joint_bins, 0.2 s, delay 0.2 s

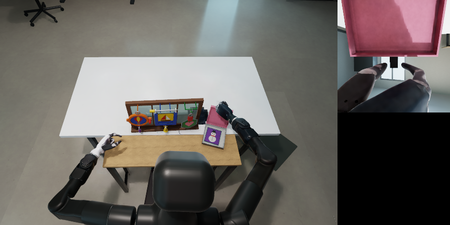R joints -70 -49 82 35 -77 7 -21, 671 -291 183, 90 -23 -36, 25 97 0, 26, tips 1 90 168, 1 138 181, -12 97 120, -32 101 120, -51 103 118. L joints -14 69 -31 3 -63 -9 -10, 424 324 154, 14 -99 -1, 98 14 -12, 26, tips -13 110 155, -14 160 161, 5 116 106, 20 117 104, 41 119 104. Camera -81 41 1200, 56 1 -83, 3 -100 1

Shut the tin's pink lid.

127 128 129 128 128 127 128 90 128 128 128 128 128 128 128 128 128 128 128 128 128 128 128 128 128 128 128 128 128 128 88 128 128 128 128 128 128 128 128 128 128 128 128 128 128 128
